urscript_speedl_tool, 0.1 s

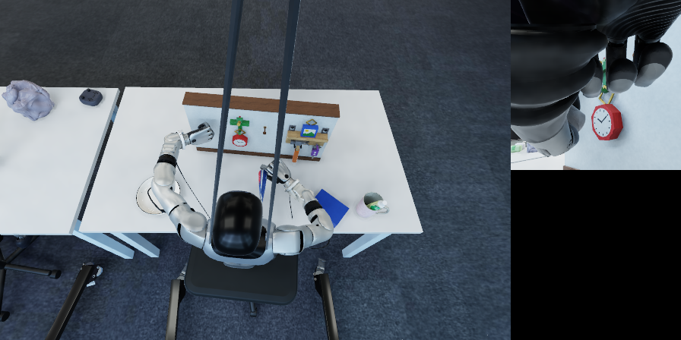R 50 938 515, -86 50 13, -39 -79 48, 16, tips -41 78 127, -38 108 127, -32 75 77, -47 78 73, -57 81 60. L -181 854 663, 7 51 86, 100 0 -8, 12, tips 15 83 128, 12 108 127, 14 81 76, 29 84 75, 42 84 66. Camera 1057, 2 88 48, 100 -2 0

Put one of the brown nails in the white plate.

speedl(in_tool([0.000, 0.000, 0.000, 0.00, 0.00, 0.00]), a=5) # right
rq_move(255) # right
set_thumb([0.000, 0.000, 0.000]) # right
set_index([0.000, 0.000, 0.000]) # right
set_middle([0.000, 0.000, 0.000]) # right
set_ring([0.000, 0.000, 0.000]) # right
set_little([0.000, 0.000, 0.000]) # right
speedl(in_tool([0.000, 0.000, 0.000, 0.01, -0.03, 0.02]), a=5) # left
rq_move(255) # left
set_thumb([0.000, 0.000, 0.000]) # left
set_index([0.000, 0.000, 0.000]) # left
set_middle([0.000, 0.000, 0.000]) # left
set_ring([0.000, 0.000, 0.000]) # left
set_little([0.000, 0.000, 0.000]) # left
